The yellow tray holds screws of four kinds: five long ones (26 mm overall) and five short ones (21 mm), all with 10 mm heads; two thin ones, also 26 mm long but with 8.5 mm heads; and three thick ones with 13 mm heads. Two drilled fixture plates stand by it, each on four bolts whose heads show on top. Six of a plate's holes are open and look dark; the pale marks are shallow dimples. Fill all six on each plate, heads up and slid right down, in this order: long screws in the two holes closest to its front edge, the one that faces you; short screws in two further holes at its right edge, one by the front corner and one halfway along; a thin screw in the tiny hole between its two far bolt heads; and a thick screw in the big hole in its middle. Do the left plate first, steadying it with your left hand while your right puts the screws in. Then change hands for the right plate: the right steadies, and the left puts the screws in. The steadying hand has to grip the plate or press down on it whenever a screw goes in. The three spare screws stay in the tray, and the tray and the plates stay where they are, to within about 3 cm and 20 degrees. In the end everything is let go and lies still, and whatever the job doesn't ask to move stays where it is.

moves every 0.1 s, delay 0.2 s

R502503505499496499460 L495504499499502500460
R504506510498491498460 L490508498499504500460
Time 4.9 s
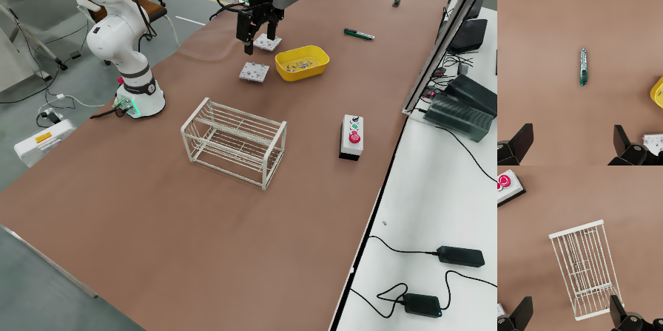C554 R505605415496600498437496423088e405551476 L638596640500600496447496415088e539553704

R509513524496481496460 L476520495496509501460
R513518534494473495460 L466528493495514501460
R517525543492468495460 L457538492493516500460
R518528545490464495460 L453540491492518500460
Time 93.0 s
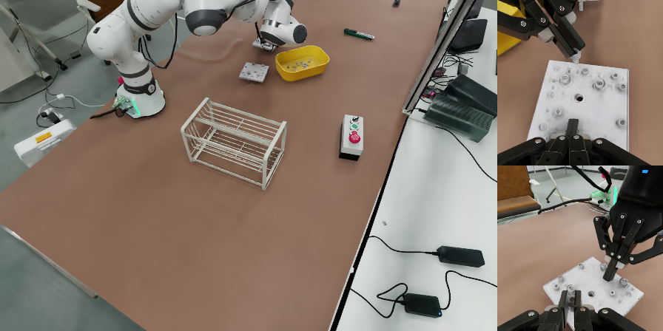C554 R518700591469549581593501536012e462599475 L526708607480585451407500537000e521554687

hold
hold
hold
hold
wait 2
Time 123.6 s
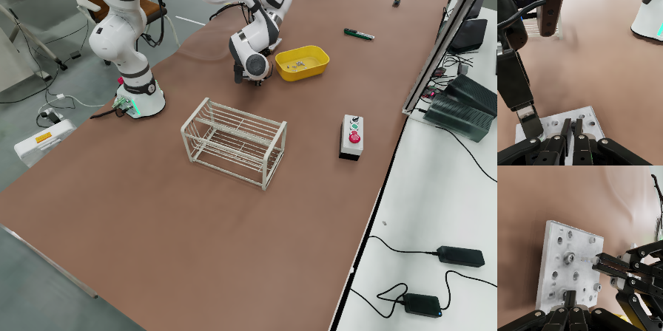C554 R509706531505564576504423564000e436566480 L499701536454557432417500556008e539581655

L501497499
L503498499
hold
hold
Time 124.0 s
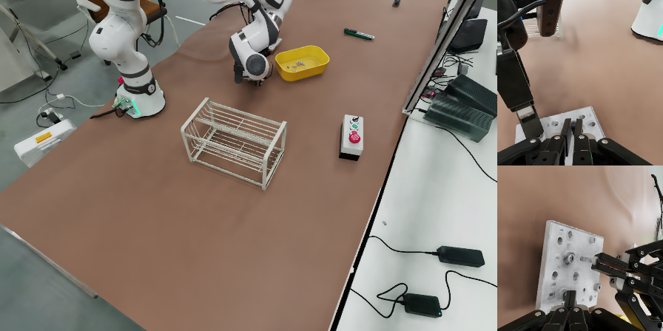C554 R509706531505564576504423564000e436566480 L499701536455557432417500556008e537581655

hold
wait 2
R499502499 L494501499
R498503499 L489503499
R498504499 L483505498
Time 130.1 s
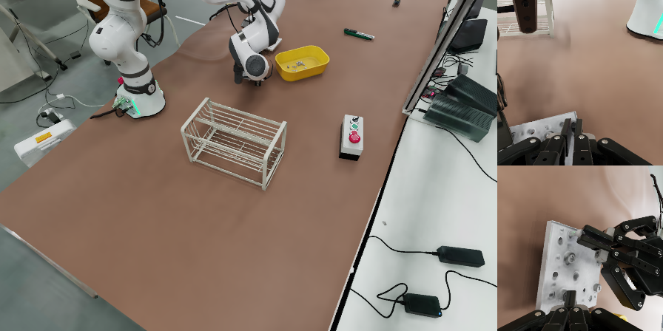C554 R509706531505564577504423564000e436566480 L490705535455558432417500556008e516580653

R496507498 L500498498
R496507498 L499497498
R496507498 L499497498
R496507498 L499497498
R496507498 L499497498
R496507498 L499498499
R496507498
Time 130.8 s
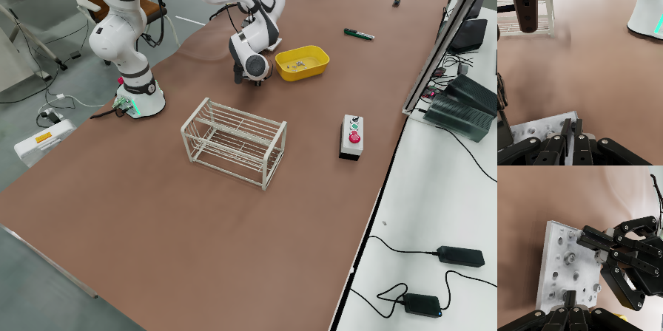C554 R509706531505564577504423564000e436566480 L490705535455557432417500556008e516580653

R496507498
R496507498
R496507498
R496507498
R496507498
R496507498 L500501500
R496507498 L500502500
R496507498 L500503500500500501514
R496507498 L501504500500500500506
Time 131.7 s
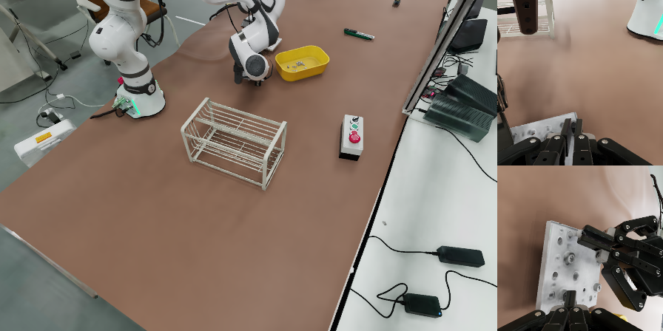C554 R509706531505564577504423564000e436566480 L490705535454557432417501556008e516580653

R496507498 L501503500500500500505
R496507498 L501502500
R496507498 L505496503502499500500
R496507498 L508491506503499501500e498491508
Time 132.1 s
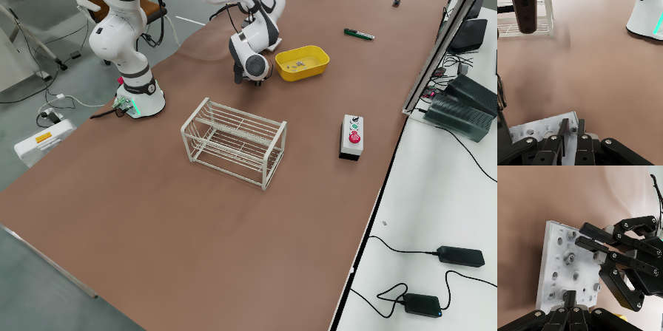C554 R509706531505564577504423564000e436566480 L490705535454557432417500556014e516580653

R496507498 L518485510509496505500e503485512
R496507498 L525485513516493509500
R498504499 L531488513521492510500
R500501500 L529491511521491510500
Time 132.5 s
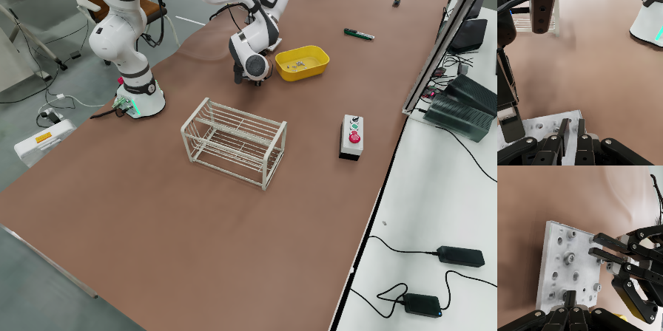C554 R509706531505564577504423564000e436566480 L496700538454561436414487550014e517576656

L517497508515494507500
L516497508515494506500
L512499506512494505500
L521496507517492506500
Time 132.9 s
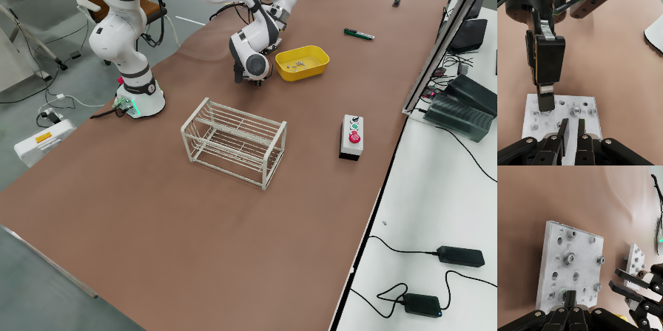C554 R509706531505564576504423564000e436566480 L505697541452570447413465533014e521573659

L525496508522488509500
L523498507519492505500
L525496507520490506500
L526500509527483507500
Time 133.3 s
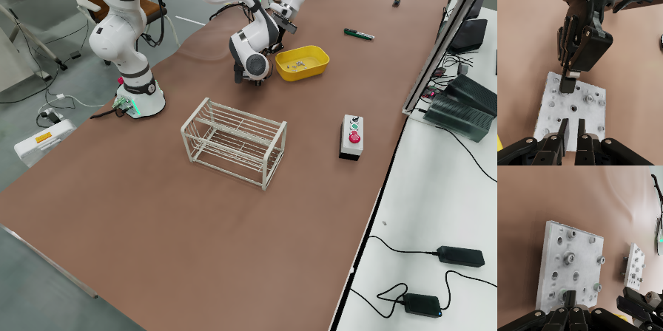C554 R509706531505564576504423564000e436566480 L515695544450577460414451512014e522572660

L524500506520489503500
L527498504522488504500
L531502509531480505500
L545502510538478504500
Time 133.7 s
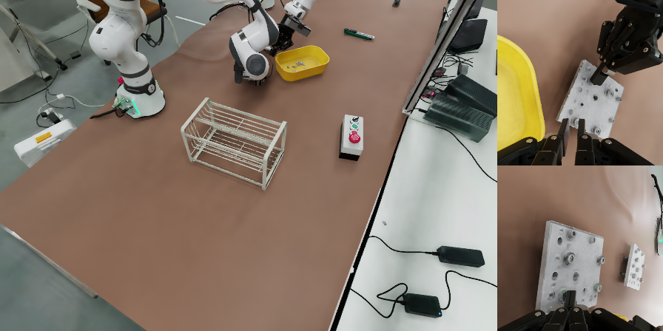C554 R509706531505564576504423564000e436566480 L524695547450583475420444476014e525576657

L547502508538477501500
L543508508538477499500
L539513506534479497500e526554473
L537515505529482497500e531560477
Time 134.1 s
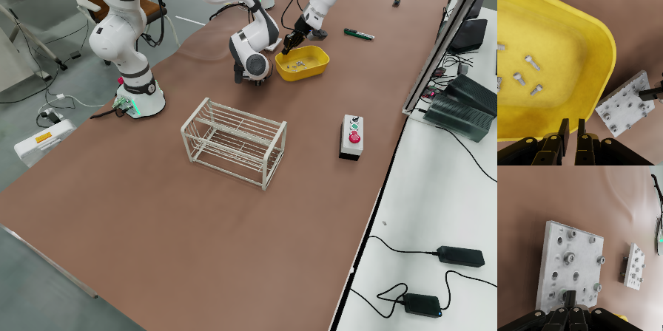C554 R509706531505564576504423564000e436566480 L542697553450586507441472425014e531588649

L527518503518489497500
L516521500510495498500
L506516499504498498500
L503509500
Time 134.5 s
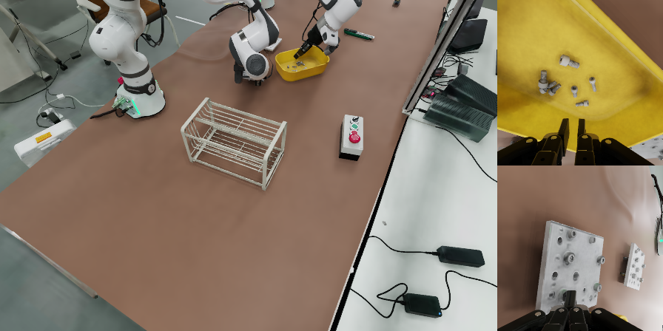C554 R509706531505564576504423564000e436566480 L554704555450584523456498410014e539606641

L502501500
hold
hold
hold
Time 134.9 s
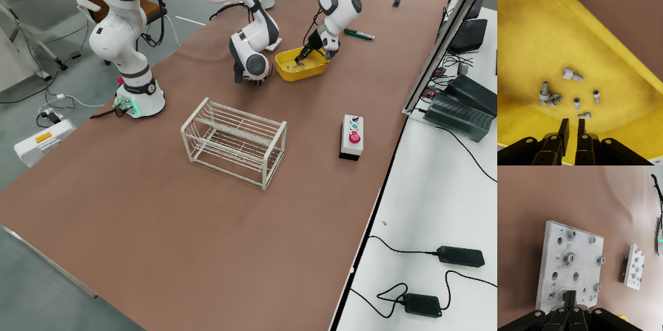C554 R509706531505564576504423564000e436566480 L554707555450584524456499410014e540611640

L500507499500499499500
L500513498500498499500
L500516498
L499514498
L500510498
L500509498
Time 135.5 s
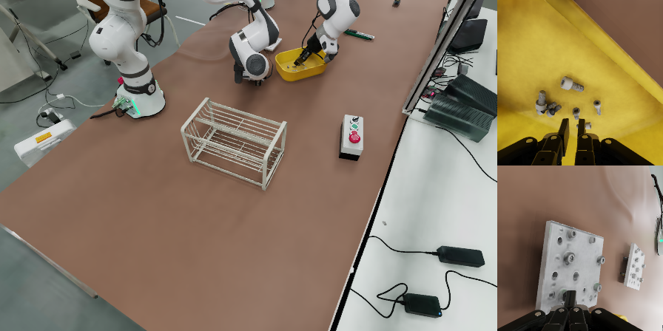C554 R509706531505564576504423564000e436566480 L554712555451584523457500410014e540612640

L500508498
L500507498
L500504498
L500503499
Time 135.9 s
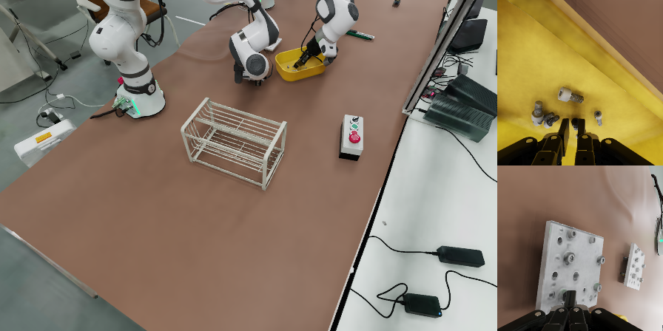C554 R509706531505564576504423564000e436566480 L554715555451584523457500410014e540614640

L499502499
L499502499
L499501498
hold
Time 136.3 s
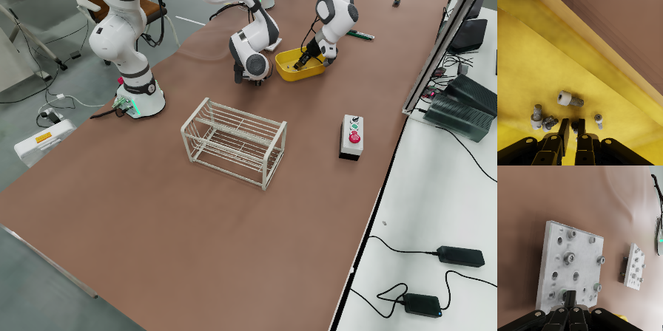C554 R509706531505564576504423564000e436566480 L554716555451584523457500410014e540615639

hold
hold
hold
hold
